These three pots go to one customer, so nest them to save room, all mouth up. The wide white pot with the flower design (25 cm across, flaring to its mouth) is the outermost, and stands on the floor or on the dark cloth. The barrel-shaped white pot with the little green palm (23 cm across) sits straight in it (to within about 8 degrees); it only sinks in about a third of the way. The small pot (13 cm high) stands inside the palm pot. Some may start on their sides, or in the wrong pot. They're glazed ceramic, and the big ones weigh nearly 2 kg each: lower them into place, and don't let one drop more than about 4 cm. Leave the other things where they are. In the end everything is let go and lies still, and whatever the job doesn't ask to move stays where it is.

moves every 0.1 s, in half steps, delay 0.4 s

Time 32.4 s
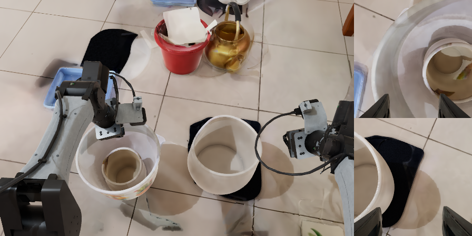C559 R582665334493580559598494519057 L460677348517595525516522404045

R511574489479522516500 L499592484469490492500
R513574489479520516500 L497594484469490492500
R513574489479522516500 L501596484469486492500
R509574489477522516500 L505594482467484491500
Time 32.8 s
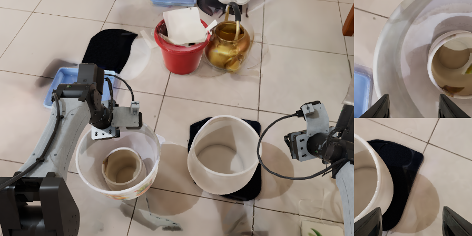C559 R583665334492578562598494520057 L458678349517595526509525403045

R507572489475522516500 L509590481467480491500
R509572491475522516500 L509588481467478491500
R509572491475522514500 L509588481467478491500
R509566493477522514500 L509588481467478491500
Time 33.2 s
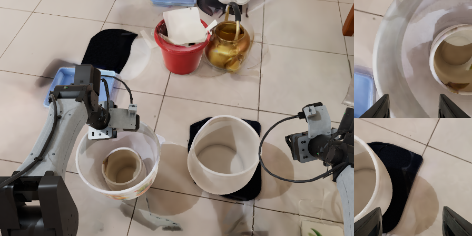C559 R583665334492577564598494520057 L457679349518595526504526403045

R510554495481520512500 L507578485471478490500
R508534497487516509500 L505556490477478494500
R504516500493510507500 L503534494484480495500
R502506502496506504500 L502518496490484497500
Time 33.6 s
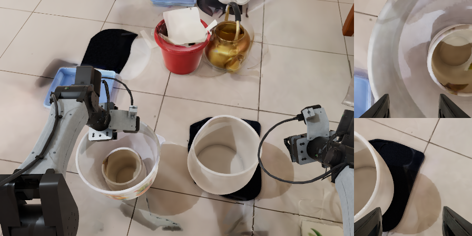C559 R583671332492580559599498517057 L457684348519596520505520402045

L502508498494488498500
L502504498496492498500
R498496502
R498496502
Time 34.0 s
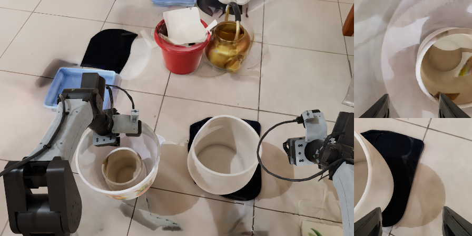C559 R584674332493583556599501512057 L458689347519597515511513401045

R500496502
R500496500
R500496502
R500496502
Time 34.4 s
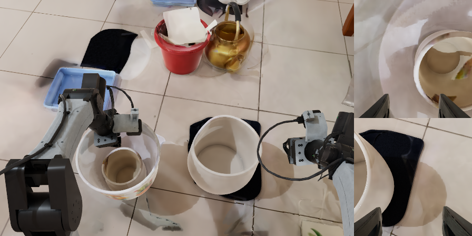C559 R584674332493583555599502511057 L458690347519597514515512402045

R500496502
R500496502
R498496502
R500494502 L498528502502502502492
R500496502 L498556504502502502492
R500496502 L498560498
L497564490
L496556494500504504500
L496554496
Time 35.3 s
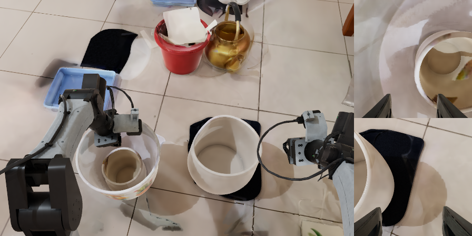C559 R584674332493583555599502511057 L458693348519597516515514402038

L495550492
L496538494
L496530494
L494526497
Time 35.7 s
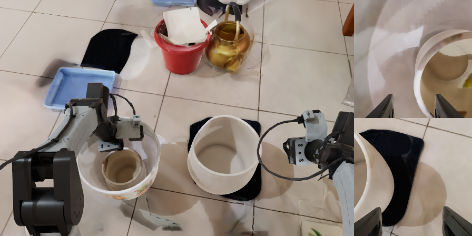C559 R584674332493583555599502511057 L458703348519597515514513402038

L494528497
L494528495
L496528494
L496526494
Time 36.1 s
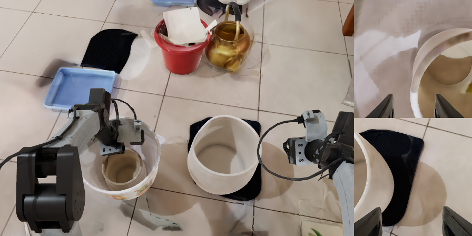C559 R584674332493583555599502511057 L458707348519597515514512402038

L496524496
L494518495
L496514494
L496510496
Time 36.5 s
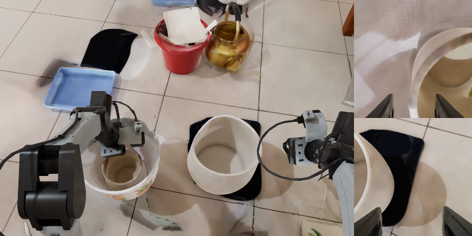C559 R584674332492583555599502511057 L458709348519597515514512402038

L496508496
L494508497
L494508497
L496508496
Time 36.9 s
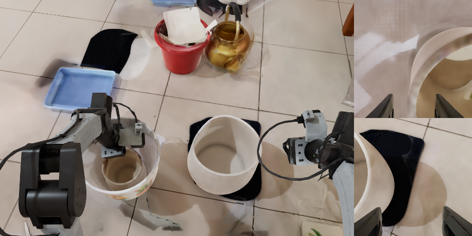C559 R584674332492583555599502511057 L458711347519597515514512402038

L496504498
hold
hold
hold
hold
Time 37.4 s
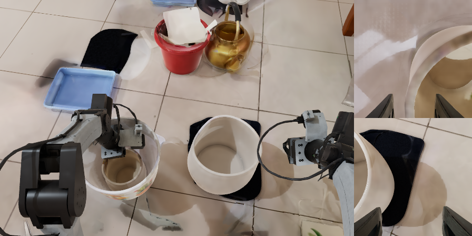C559 R584674332492583555599502511057 L457712347519597515513512402038

hold
L500504500500500502462
L500508502500500502462
L500508500500500500488
L502508498498498500493
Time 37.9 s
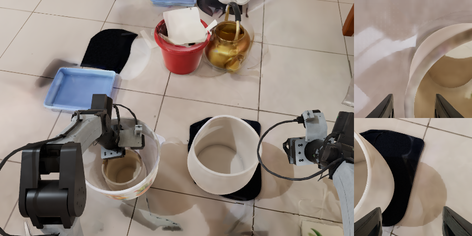C559 R584674332492583555599502511057 L457712347518597515513513402025

L502508498498498500493
L500508498498498500493
L500508498
L500508498
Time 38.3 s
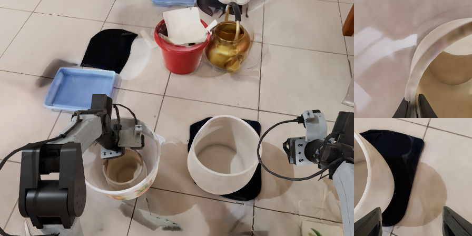C559 R584674332492583555599502511057 L456712347517597515512513402008

L501458508504496498493
L501410516508492497493
L499364518510490497493
L498322522514486495493
L500338530522488494493
L503320534528488494493
L505354534526492494493
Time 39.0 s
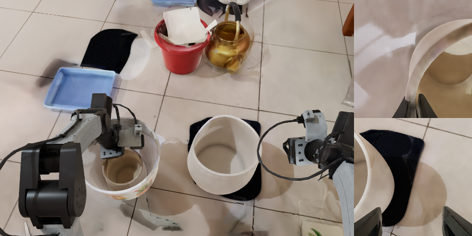C559 R584674332492583555599502511057 L456707345516598509514507401008

L502332526524490494493
L504356526526490494493
L504330524526488494493
L504358522526490494493
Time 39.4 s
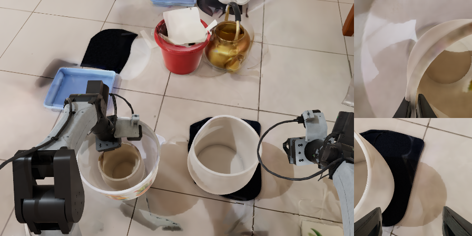C559 R584674332492583555599502511057 L456694346515598509517506402008

L505332518526488494493
L517320513527480492493
L519342510527482492493
L525342512531478491493
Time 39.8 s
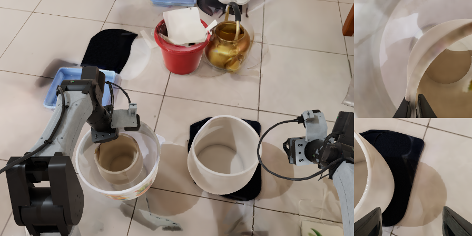C559 R584674332492583555599502511057 L455682347515598510520507402008

L550342500533472489493
L548360500533476489493
L564360497537470485493
L572368494533462483493
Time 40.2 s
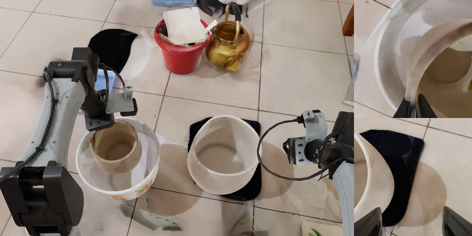C559 R584674332492583555599502511057 L455668349513598515528511405008

L586364495533456483493
L581374489529458482493
L579392488522456480493
L577410490518452480493
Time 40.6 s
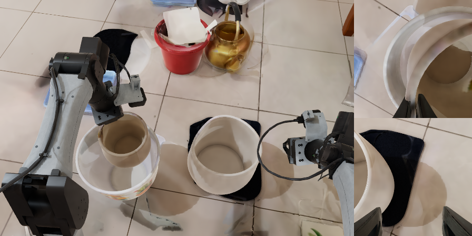C559 R584674332492583555599502511057 L466659351510597523541517410008

L572424494519454482493
L580438495518454478493
L582442493522452476493
L566436497524458476493
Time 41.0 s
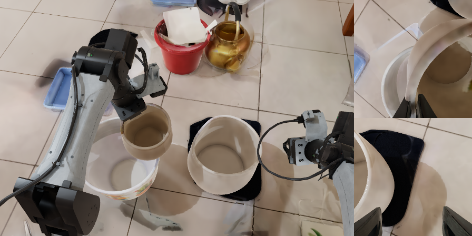C559 R584674332492583555599502511057 L480651350508595529557520420008

L568440494522458474493
L567450485516456475493
L559452489516462477493
L569460488516460473493
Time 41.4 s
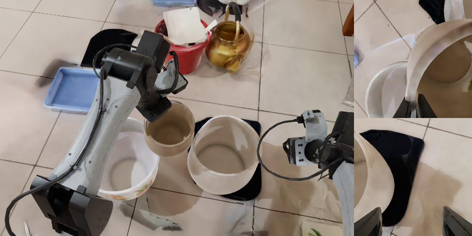C559 R584674332492583555599502511057 L492651351507593535569520431008

L571464488516458471493
L561460491516462475493
L561462489514462473493
L559460491514462473493
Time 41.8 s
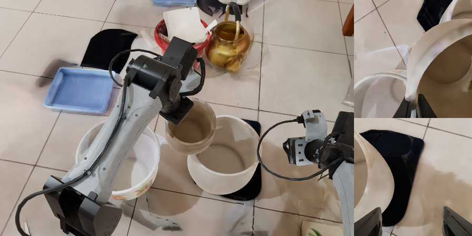C559 R584674332492583555599502511057 L504652349507592539582517445008

L558454495516462471493
L542448499516470475493
L536440503516474475493
L531432506518476474493
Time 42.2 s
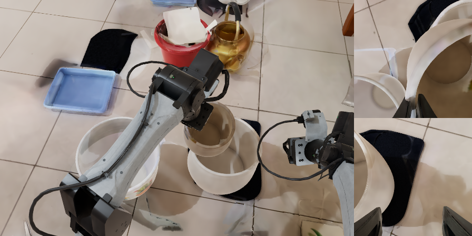C559 R584674332492583555599502511057 L514655347506592540589513456008

L531426508520478474493
L531420506522482474493
L531416508522484474493
L529416508522486476493
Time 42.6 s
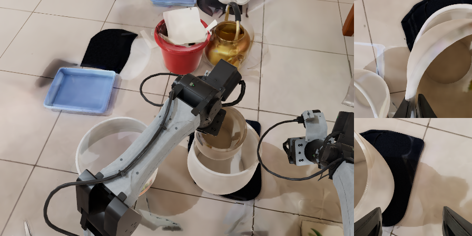C559 R584674332492583555599502511057 L520660346504592538594510466008

L527418510522486476493
L527420508520486476493
L525418510522488476493
L521414510522490478493
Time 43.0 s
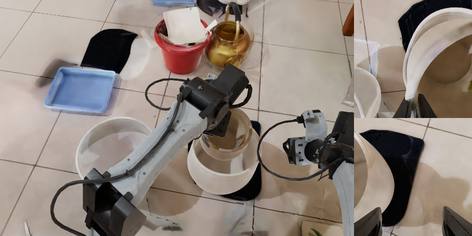C559 R584674332492583555599502511057 L523661345505592539596507472008

L515412509522492480493
L511412511520492480493
L509414511521494482493
L509414509521494482493
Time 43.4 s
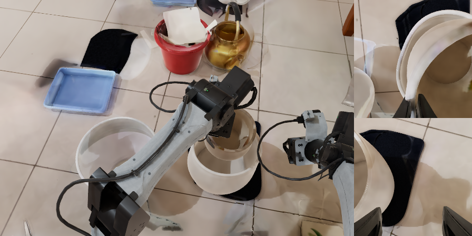C559 R584674332492583555599502511057 L526662345505592539597505475008

L507414507521494482493
L504420506519496484493
L502434502515498487493
L498446498511498489493
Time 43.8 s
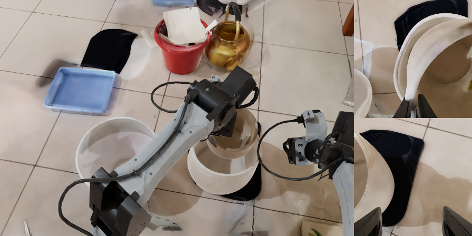C559 R584674332492583555599502511057 L526660346506591541597504477008

L498456496509500491493
L498464498507500493493
L500478500506500496493
L502492502
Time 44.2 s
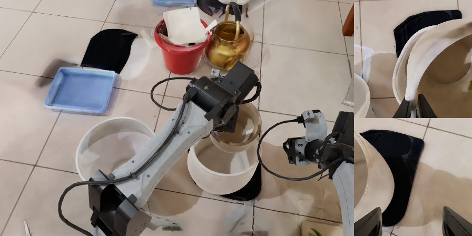C559 R584674332492583555599502511057 L527656347508589544598502478008

L502504502
L502508500
L500508500
L500508500
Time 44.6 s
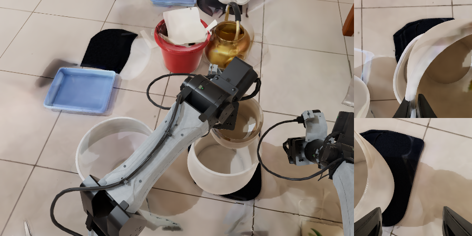C559 R584674332492583555599502511057 L527650346511587548598499479008

L498510500
L498510498
L498510498
L498510498
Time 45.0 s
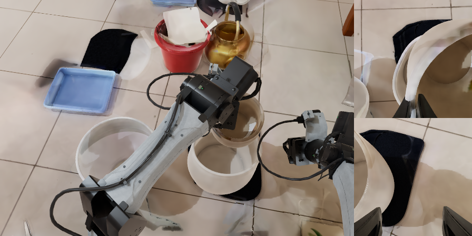C559 R584674332492583555599502511057 L527650347512587548598499479008

L498510498
L498508498
L498506498
L500502500
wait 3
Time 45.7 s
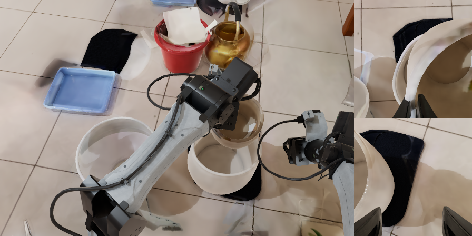C559 R584674332492583555599502511057 L527651346511587548598500479008

L502518500486504497493
L506538500471506494493
L512566501471508492493
L519596512475508490493
L513594509480506498493
L500600496473506508493
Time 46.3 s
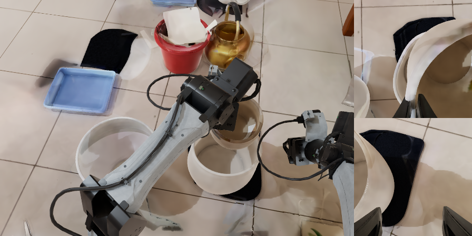C559 R584674332492583555599502511057 L526652345512590543597498478008

L504596502475506510493
L506596505475504510493
L507618507471504514493
L505622510471504516493
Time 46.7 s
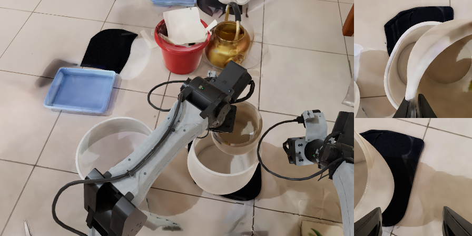C559 R584674332492583555599502511057 L528661346514592537597494477008

L505602510477504512493
L505596510479504508493
L505594510481504508493
L507586509482504505493
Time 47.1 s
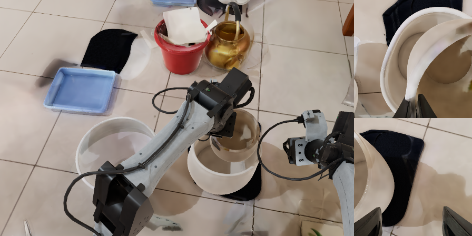C559 R584674332492583555599502511057 L529673346508595529597499477008

L505600508486504503493
L502604506488504501493
L496600498488504501493
L485600485483504507493
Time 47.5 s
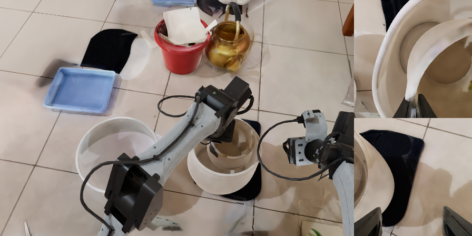C559 R584674332492583555599502511057 L530686347503597523597502478008

L485592485482504505493
L489584489484504503493
L489582489484504503493
L487578487484504505493
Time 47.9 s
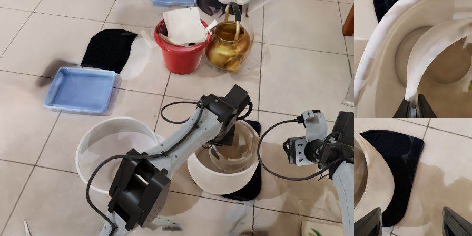C559 R584674332492583555599502511057 L531694349504597524597501478008

L487574487484504505493
L487572487482504505493
L487574485482504505493
L487576487482504505493
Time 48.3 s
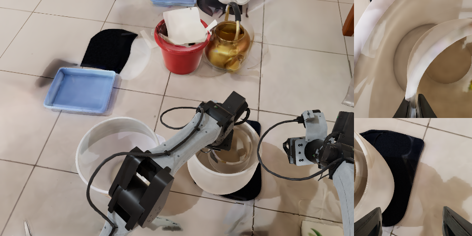C559 R584674332492583555599502511057 L531700349505597525597501478008

L485578485482504505493
L485574485482504505493
L485566485482504505493
L485560485484504505493
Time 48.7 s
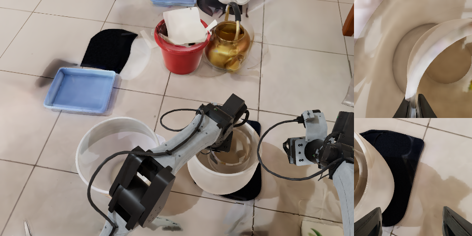C559 R584674332492583555599502511057 L531702349505597525597501478008

L487558487484504505493
L487556485484504505493
L487554485484504505493
L487548487486504505493
